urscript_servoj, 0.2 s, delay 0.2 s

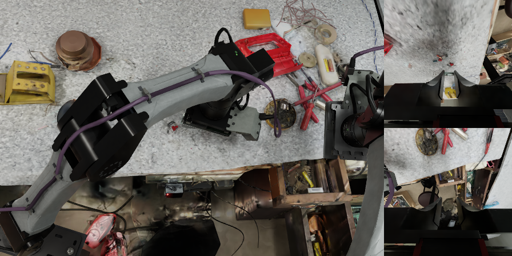R joints -8 89 84 -65 1 -22, 314 -292 178, 35 -7 -94, 22 -96 15, 39. L joints -39 128 110 -73 0 50, 333 -3 56, -2 2 -100, -100 -2 2, 26. Camera -2 -3 843, 37 -1 -93, 28 -95 13
servoj([-0.1444, 1.5525, 1.4731, -1.1286, 0.0157, -0.3916]) # right
rq_move(139) # right
servoj([-0.6814, 2.2405, 1.9154, -1.2730, -0.0058, 0.8736]) # left
rq_move(179) # left

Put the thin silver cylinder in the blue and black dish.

rq_move(137) # right
servoj([-0.6823, 2.2345, 1.9119, -1.2854, -0.0014, 0.8722]) # left
rq_move(186) # left
